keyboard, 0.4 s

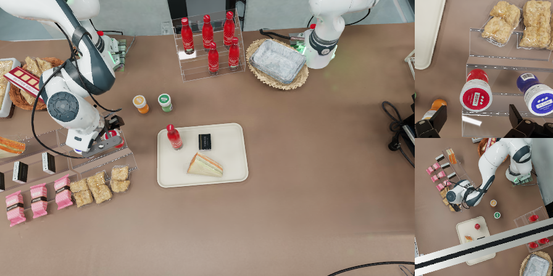R -409 851 380, -14 96 23, -89 -2 -46, 89. Camera 1054, -4 92 38, 100 5 0

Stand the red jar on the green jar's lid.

> s1 x1
